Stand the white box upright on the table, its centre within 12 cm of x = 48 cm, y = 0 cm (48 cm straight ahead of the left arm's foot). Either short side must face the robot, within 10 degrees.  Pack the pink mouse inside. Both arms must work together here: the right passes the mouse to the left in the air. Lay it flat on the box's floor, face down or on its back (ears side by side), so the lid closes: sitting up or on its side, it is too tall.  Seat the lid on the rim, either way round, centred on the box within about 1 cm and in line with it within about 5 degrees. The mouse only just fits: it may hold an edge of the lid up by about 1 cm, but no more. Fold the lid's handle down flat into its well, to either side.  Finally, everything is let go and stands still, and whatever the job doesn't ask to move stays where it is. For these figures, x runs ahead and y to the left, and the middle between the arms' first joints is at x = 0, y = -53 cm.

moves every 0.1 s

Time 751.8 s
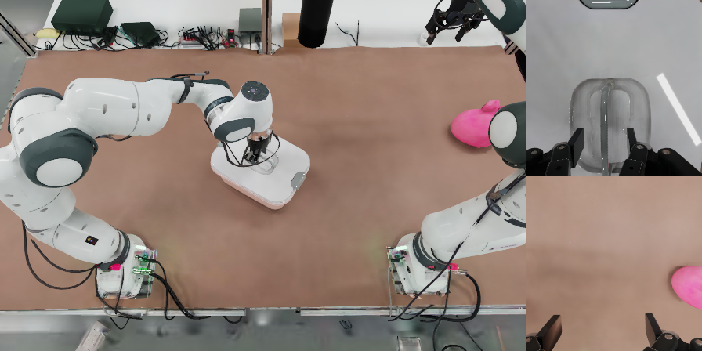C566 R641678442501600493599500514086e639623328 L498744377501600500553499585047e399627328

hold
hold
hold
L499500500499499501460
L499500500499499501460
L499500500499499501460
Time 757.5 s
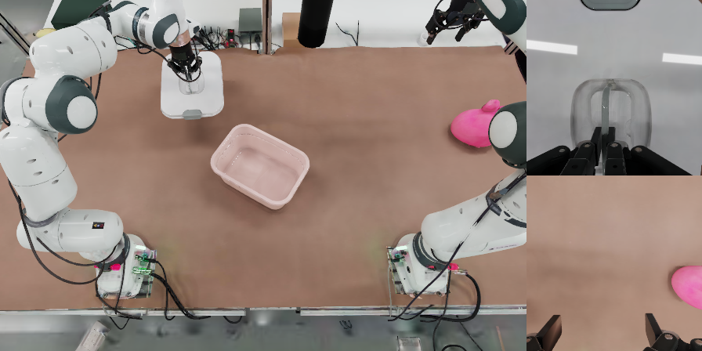C566 R641678442501600493599500514086e639623328 L428739462498600499599502511008e383641357

L501552515501508498493
L503539511501507498493
L504539509501506498493
L502540507502506498493
L501545507502507498493
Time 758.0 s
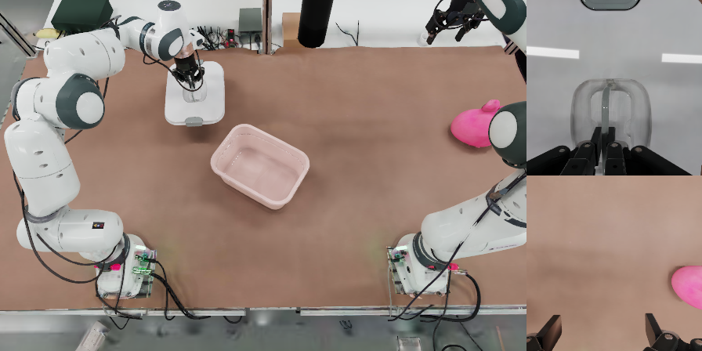C566 R641678442501600493599500514086e639623328 L429754464499600498600501508008e383647363

L501538505502506499493
L502540503502506499493
L502538503502506499493
L502537503502506499493
L501534502502505499493
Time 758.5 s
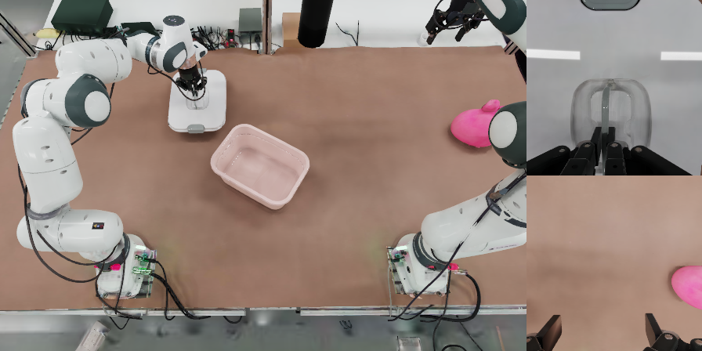C566 R641678442501600493599500514086e639623328 L429767465499600498600501505008e383652367

L501528503502505499493
L501523502502505499493
L501519502502504499493
L501516502502504499493
L501515502502504499493
